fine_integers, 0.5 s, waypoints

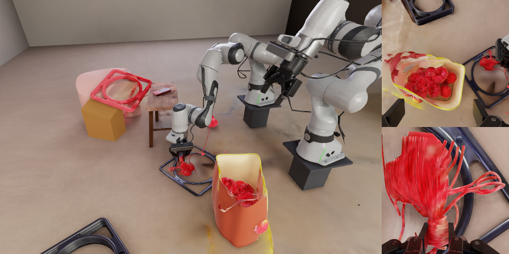R 610 13 46, 0 0 -100, 100 -8 0, 28. L 346 374 581, 46 -2 -89, 4 -100 4, 88. Camera 792 1033 935, -19 -82 -54, -97 23 0
61018,1326,4633,23044,21348,63,2789,34638,37401,58149,30225,832,7341,8840

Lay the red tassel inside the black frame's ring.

60634,1128,4786,23137,21257,-21,0,34640,37398,58152,30224,832,7342,8840
